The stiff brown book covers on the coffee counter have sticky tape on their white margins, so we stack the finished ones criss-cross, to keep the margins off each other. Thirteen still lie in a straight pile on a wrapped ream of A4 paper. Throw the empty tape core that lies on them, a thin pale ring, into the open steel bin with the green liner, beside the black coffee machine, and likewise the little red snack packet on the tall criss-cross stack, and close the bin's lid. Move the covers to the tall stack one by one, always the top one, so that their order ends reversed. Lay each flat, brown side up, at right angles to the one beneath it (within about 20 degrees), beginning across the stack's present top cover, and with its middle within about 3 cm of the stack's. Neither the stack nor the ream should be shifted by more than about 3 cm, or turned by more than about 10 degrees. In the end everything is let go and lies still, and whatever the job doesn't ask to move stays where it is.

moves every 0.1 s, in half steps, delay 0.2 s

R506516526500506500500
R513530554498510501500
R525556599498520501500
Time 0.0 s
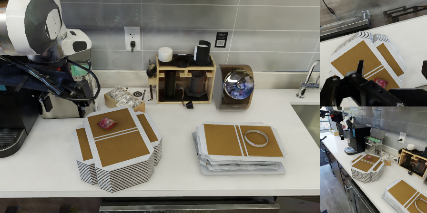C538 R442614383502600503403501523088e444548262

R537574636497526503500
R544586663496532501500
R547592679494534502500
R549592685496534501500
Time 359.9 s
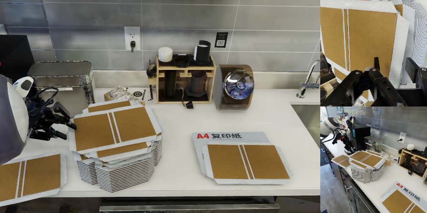C538 R431652409563574524431567473050e437548297

R413434458
R369476439
R346514430500504497500
R342546428503508497500
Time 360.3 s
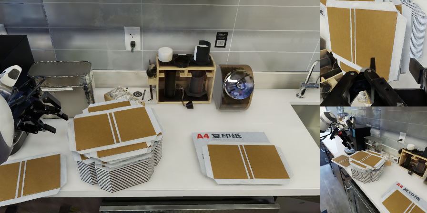C538 R423643406563574524431567473056e435548293

R341568434503510500500
R348584442503512500500
R355592451502512499500
R363602457503512497500
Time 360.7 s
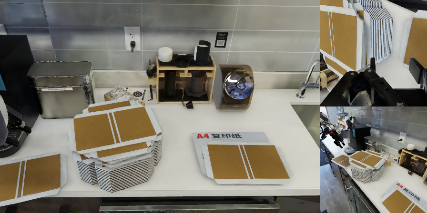C538 R399647393563573524432568472056e432549298

R367610459503512497500
R370616459505512496500
R373618460505510496500
R376618460506510495500e400608599
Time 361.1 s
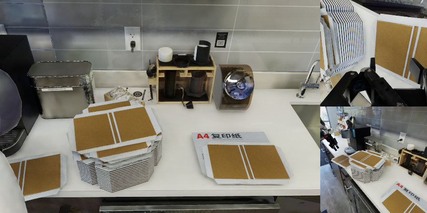C538 R379660384564573522431568473056e427556314

R377618461508512494500e390614578
R409612474508510494500
R436606488508510494500
R474592506509508495500
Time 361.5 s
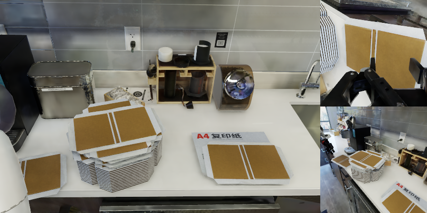C538 R361677375565573521431568474056e416568327

R498578517509508495500
R512562524507506496500
R514550523509504498500
R507534518510504500500
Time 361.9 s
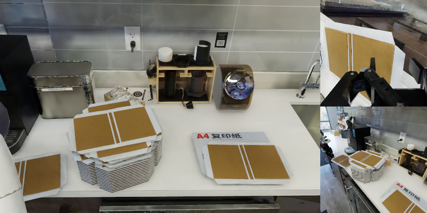C538 R356690373567572519432569475056e409578332

R501522514511502501500
R497512513511502501500
R496508511510502502500
R496508511510502502500
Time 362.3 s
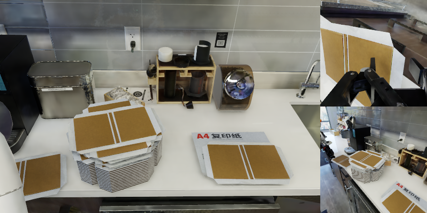C538 R358695374568571518433570476056e408581334

R496508511510502502500
R499508508508502501500
R499508506
R501506502
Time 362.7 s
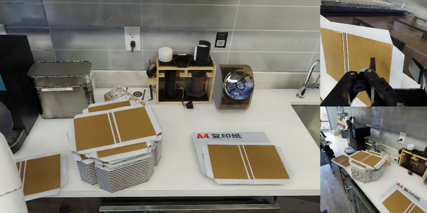C538 R358695375567571519432570478056e408581334

hold
hold
hold
hold
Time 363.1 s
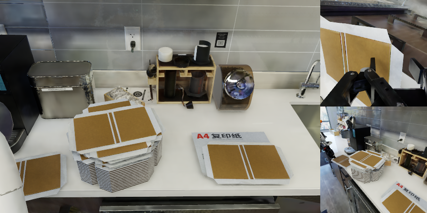C538 R358696375568571520432570480056e408581335

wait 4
R500496500500500500460
R500496500500500500460
R500496500500500500460
R500496500500500500460
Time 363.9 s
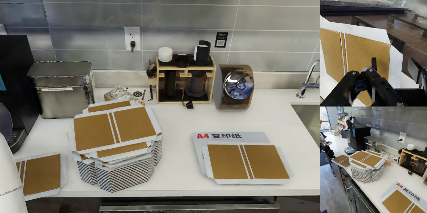C538 R358696375568571520432571480047e408581335

R500496500500500500469
R500498500500500500477
R499502498500500500478
R500504497497500500478
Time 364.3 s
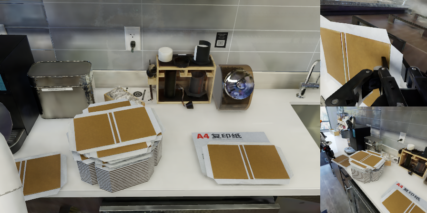C538 R358695375568571521432571480023e408581334

R500504497
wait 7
R500482497
R499462498
R502426499
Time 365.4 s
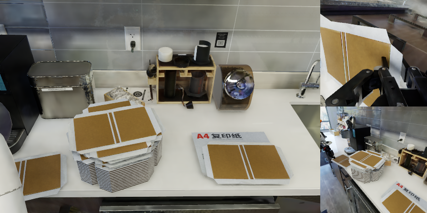C538 R358695375568571521432571480022e408581334

R504392499
R517358502
R528336505501498502481
R549328509501498502483
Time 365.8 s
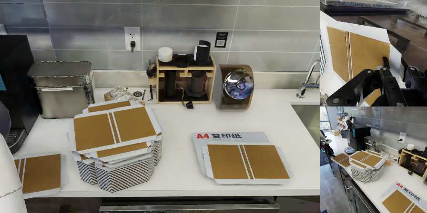C538 R358688376568571520432571479018e410578332

R567328512502498499486
R590336514503498497488
R602344514503498497491e569404386
R584344508503498497493e556416386
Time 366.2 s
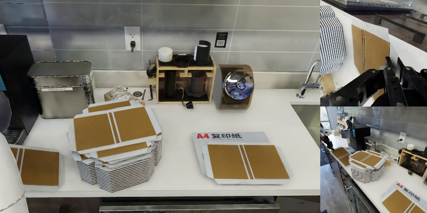C538 R362664379567572519431569479009e417567324

R561340499503496497495
R536336491
R525332487503498497500
R518328488
